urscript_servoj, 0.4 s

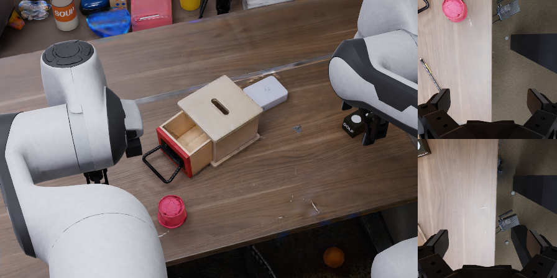R joints 0 -40 0 -154 0 113 45, 326 -254 306, -2 0 -100, -100 0 2, 85. L joints -1 -41 -1 -154 1 112 45, 323 246 309, -2 2 -100, -100 3 2, 85. Camera -278 229 1212, 58 -18 -80, -29 -96 0
servoj([-0.0075, -0.7049, 0.0016, -2.6899, -0.0062, 1.9662, 0.7869]) # right
rq_move(0) # right
servoj([-0.0105, -0.7156, -0.0157, -2.6889, 0.0098, 1.9542, 0.7839]) # left
rq_move(0) # left

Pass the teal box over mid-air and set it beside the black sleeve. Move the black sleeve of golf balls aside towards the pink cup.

servoj([-0.0203, -0.5707, -0.0584, -2.6607, -0.0438, 2.0777, 0.6912]) # right
servoj([0.0224, -0.6479, -0.0108, -2.6822, -0.0145, 2.0437, 0.6944]) # left
